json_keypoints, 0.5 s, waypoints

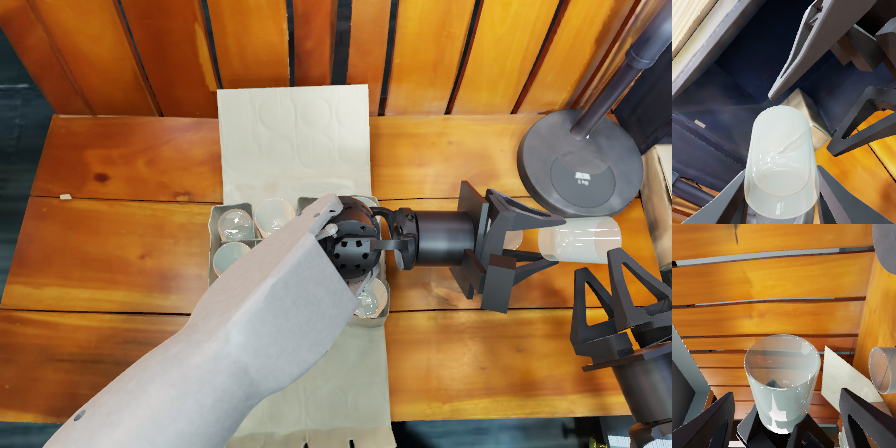R 475 -122 160, 97 26 3, 0 9 -100, 65. L 506 -72 166, 0 -100 -9, -72 6 -69, 40. Camera 327 155 693, 36 -2 -93, -2 -100 1
{"right": {"points": [358.8, -153.1, 156.5, 474.5, -126.2, 202.3, 474.9, -118.3, 117.6]}, "left": {"points": [505.9, 47.3, 177.1, 484.7, -70.3, 145.4, 527.8, -74.0, 187.1]}}

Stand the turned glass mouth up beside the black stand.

{"right": {"points": [391.8, -140.2, 162.8, 507.0, -111.2, 195.4, 507.7, -105.6, 139.2]}, "left": {"points": [505.9, 47.3, 177.3, 488.5, -70.7, 149.2, 524.2, -73.7, 183.9]}}
